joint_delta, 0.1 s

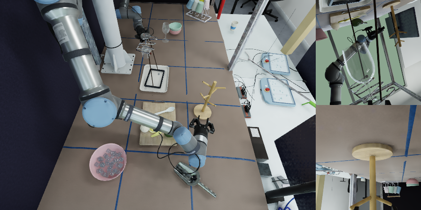R joints 77 -70 49 -117 218 47, 658 -624 152, 26 92 -31, -96 27 0, 50. L joints -3 -100 -118 -19 -288 20, 237 43 246, 33 -93 18, 88 37 29, 22. Camera 413 -1123 1001, -3 57 -82, 100 6 0

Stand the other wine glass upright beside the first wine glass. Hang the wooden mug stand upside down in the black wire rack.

R500500500500500500499 L493437524496520339501
